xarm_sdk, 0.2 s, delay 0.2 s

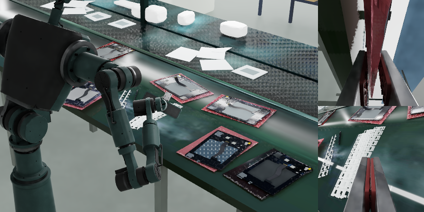R 519 -307 140, 72 50 -48, 35 -86 -38, 0. L 398 195 34, 94 -34 -2, 2 1 100, 9. Base. Head 0 66. Camera -933 -1486 1126, 68 56 -47, 64 -77 0
right.set_servo_cartesian([518.7, -307.2, 139.6, -141.7, -52.6, -10.2])
right.set_gripper_position(0)
left.set_servo_cartesian([398.3, 194.9, 33.7, 90.9, 1.1, 70.2])
left.set_gripper_position(88)
base.move(0.0, 0.0, 0.0)
head.move(0.0, 66.1)

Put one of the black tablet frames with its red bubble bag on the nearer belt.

right.set_servo_cartesian([518.7, -307.2, 139.6, -141.7, -52.7, -10.1])
left.set_servo_cartesian([454.5, 188.2, 90.8, 90.7, 1.0, 70.3])
left.set_gripper_position(0)
